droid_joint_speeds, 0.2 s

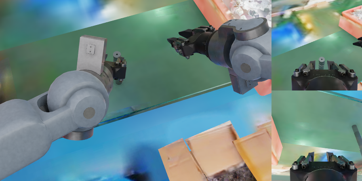R joints -128 -28 74 104 -72 11 -19, 610 -274 142, 71 19 -68, -25 97 0, 32. L joints -20 -67 62 -97 -112 24 -52, 593 -111 157, 63 -36 -69, -49 -87 0, 32. Camera 118 -4 911, 44 -15 -88, -32 -95 0

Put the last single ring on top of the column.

[0.00, 0.00, 0.00, 0.00, 0.00, 0.00, 0.00, 0.68, -0.17, 0.24, -0.16, -0.48, -0.31, 0.07, -0.32, 0.68]
